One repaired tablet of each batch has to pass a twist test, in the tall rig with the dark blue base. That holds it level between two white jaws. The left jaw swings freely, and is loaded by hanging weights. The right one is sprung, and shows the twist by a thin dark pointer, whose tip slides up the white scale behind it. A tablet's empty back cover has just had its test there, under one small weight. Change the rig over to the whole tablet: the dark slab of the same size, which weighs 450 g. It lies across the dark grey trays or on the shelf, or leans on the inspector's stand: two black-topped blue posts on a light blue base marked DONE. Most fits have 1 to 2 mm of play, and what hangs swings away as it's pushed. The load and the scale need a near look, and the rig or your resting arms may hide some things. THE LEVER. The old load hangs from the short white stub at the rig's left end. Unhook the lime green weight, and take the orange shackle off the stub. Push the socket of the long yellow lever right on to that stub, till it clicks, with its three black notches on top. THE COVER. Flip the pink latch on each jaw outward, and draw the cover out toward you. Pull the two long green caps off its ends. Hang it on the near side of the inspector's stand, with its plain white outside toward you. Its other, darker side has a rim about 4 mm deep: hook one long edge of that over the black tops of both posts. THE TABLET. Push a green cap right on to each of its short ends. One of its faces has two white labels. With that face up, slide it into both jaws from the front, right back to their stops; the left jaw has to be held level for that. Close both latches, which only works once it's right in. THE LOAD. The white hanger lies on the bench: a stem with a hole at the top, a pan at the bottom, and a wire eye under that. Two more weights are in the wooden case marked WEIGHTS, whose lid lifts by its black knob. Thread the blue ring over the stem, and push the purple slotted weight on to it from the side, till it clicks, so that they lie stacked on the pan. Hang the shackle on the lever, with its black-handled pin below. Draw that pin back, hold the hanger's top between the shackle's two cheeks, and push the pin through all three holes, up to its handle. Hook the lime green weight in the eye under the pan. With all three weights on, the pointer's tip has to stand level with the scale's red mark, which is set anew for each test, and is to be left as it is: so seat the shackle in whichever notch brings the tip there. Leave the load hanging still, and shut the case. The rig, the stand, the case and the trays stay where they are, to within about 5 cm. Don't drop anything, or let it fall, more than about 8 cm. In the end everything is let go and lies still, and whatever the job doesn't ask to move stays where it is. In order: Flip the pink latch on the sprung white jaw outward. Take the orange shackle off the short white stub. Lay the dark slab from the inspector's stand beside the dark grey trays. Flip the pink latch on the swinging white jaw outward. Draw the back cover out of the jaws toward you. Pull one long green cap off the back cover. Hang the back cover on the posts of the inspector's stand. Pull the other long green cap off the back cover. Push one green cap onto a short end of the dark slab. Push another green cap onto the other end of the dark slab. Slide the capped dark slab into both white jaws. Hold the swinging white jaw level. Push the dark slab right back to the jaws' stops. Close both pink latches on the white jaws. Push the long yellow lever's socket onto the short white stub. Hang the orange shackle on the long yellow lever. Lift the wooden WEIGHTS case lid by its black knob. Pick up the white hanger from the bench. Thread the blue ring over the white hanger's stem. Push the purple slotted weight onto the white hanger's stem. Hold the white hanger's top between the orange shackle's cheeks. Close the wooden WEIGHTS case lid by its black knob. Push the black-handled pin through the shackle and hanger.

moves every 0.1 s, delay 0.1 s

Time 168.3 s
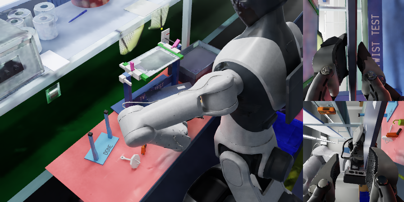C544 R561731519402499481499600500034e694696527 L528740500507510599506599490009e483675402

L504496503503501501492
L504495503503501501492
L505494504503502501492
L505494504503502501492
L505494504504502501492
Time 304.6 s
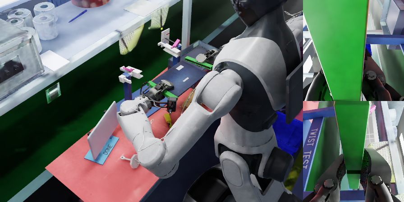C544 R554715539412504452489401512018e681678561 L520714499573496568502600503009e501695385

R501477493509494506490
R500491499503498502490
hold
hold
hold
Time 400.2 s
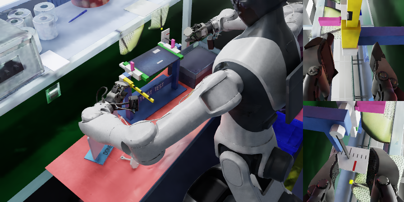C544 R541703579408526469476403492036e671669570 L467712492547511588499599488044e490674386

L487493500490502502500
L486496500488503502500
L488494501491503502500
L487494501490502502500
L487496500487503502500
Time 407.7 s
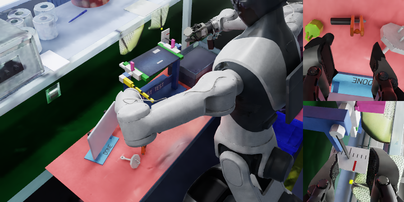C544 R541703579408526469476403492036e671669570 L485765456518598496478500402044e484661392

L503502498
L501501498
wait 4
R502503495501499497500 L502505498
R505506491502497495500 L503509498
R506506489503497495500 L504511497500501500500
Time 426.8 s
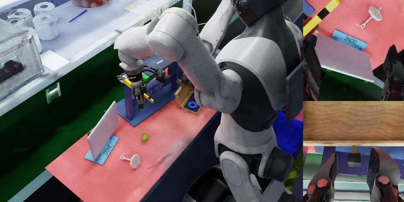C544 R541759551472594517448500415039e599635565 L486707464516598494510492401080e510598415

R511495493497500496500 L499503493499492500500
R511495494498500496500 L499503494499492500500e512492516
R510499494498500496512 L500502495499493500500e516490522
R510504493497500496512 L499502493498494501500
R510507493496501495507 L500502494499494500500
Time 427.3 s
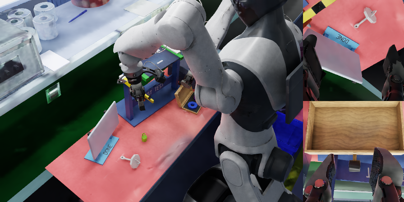C544 R547758547479597513448501414048e600633565 L485709462516598494523491403080e516594422

R511509493496501495500 L500502495499494500500e510495516
R511509494497500495500 L499502496499494500500e512495520
R512509493497500495500 L499503494498494500500
R508507495498500496500 L500502495499495500500
R508507495498500496512 L500502495499495500500
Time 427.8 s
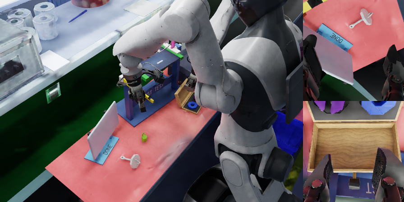C544 R553762544488599508448500415052e599635565 L485709460517598495533490406080e519592428

R510508494497500495512e500507503 L500502495499494500500e508498515
R512509493496500495507e500508503 L500502495499494500500e510498518
R510508493496501495500 L500503494498494500500
R510508494497501495500 L500503495499494500500
R510508493497500495500 L500503495499494500500
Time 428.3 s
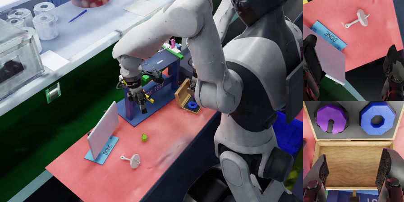C544 R558766541496600502448500415063e598638565 L485710458517598496542489410080e522592432

R509507494497500496500 L500502495499495500500e505500511
R504504498 L500504492498490500500e506500515
L500506489498483500500
L500507486497481500500
L500507486497481500500
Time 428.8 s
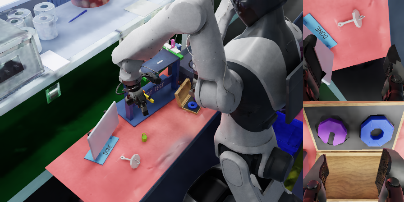C544 R560768539500600500448500415063e597639565 L485712456517598498560488421080e524592437

L500507487497481500500
L500507486497481500500
L500507486498481500500
L500506486498481500500
L500506486497481500500e501506519
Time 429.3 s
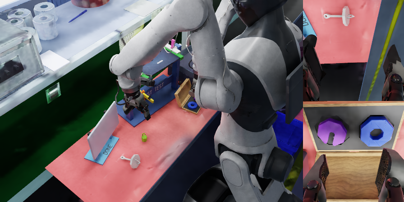C544 R560768539501600499448500415063e597639565 L484715450517598501583486446080e525593443

L499507486497481500500e500508520
L500507486497481499500
L500507486497481499500
L500507487497481500500
L500507486497481500500
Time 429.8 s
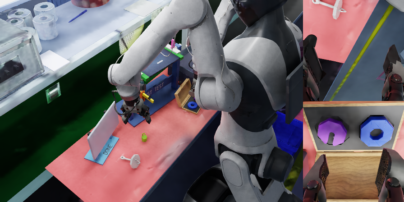C544 R560768539501600499448500415063e597639565 L484718445517599503596484479080e524596450

L500507486497481500500
L500507486497481500500
L500510488496482500500e492507506
L500513489496484500500e490508504
L501510494498489499500
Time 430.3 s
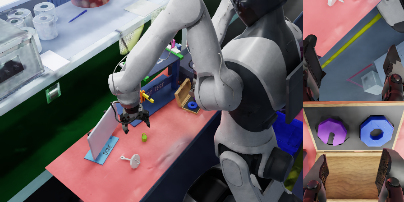C544 R560768539501600499448500415063e597639565 L483721439514599504598485510080e523600456

L501511495497491499500
L499513496497490500500
L499515496497490499500e488507500
L499512496497492499500e488502493
L500512500498493499500
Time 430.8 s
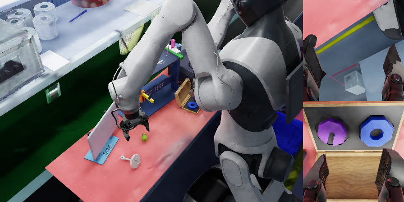C544 R560768539501600499448500415063e597639565 L482728437514599502594486531080e518605460

L500514500498493499500
L499515499497493499500
L499515499496492499500e488506496
L499513499497494499500e488502490
L500513502499494499500
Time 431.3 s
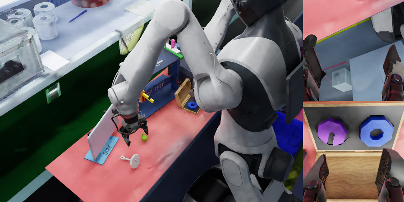C544 R560768539501600499448500415063e597639565 L481735437515599498589487544080e513609461

L499514501498493500500
L500516500497493499500
L500516499497493499500e487508495
L499514499497494499500e487505492
L500514502498493499500
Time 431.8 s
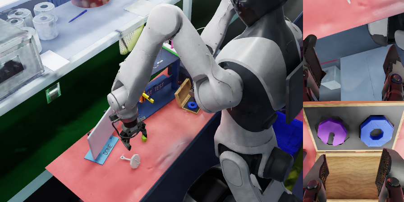C544 R560768539501600499448500415063e597639565 L480741437515599496583490555080e509613460

L499515501497493499500
L501516499497493499500
L500516500497493499500
L500515500498493499500
L499515500498493499500
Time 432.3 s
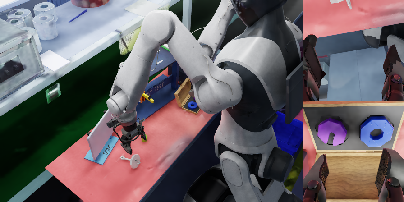C544 R560768539501600499448500415063e597639565 L480748437517598493575492566080e504618461

L500514499497493499500
L500513500497494499500
L500512500498495499500e491508496
L500511500499495500500e491507495
L500510500499495499500
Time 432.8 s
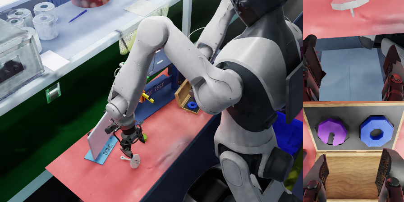C544 R560768539501600499448500415063e597639565 L479755437518598491566495575080e500624461

L500508500499497499500
L500507500499497500500
L500507500499496500500
L500507499499497499500
L500507499499497499500
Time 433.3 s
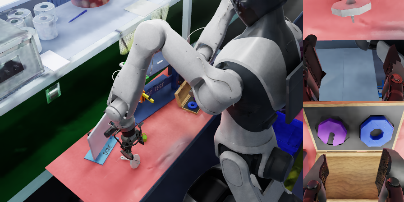C544 R560768539501600499448500415063e597639565 L479759438519598490561496579080e498627461

L500506500499497500500
L501506500499498500500
L501505500499498499500
L501505500499498499500
L500505500499498500500
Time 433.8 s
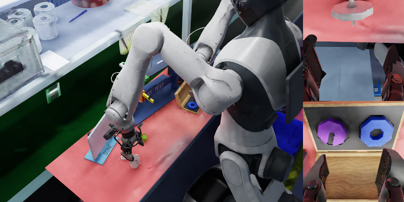C544 R560768539501600499448500415063e597639565 L479761438520597489558497581080e497629461

L500505499499498500500
L500504499499498499500
L500504500499497499500
L500505500
L501505500500498500500
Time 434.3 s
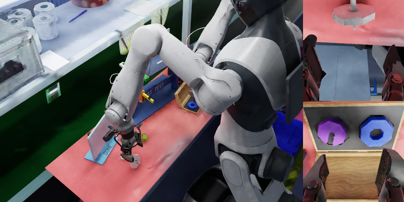C544 R560768539501600499448500415063e597639565 L478763438521597488555499584080e496631461

L500505499
L500504500500498500500
L500503500
hold
hold
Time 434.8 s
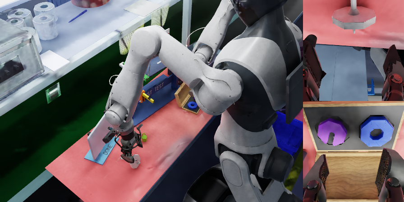C544 R560768539501600499448500415063e597639565 L478765438521597488553499585080e495632460

hold
R498503496 L501507500
R495507492 L500512500
R494509488500499500500 L500515500499499500500
R494510488 L500515500
R494510489 L501515501
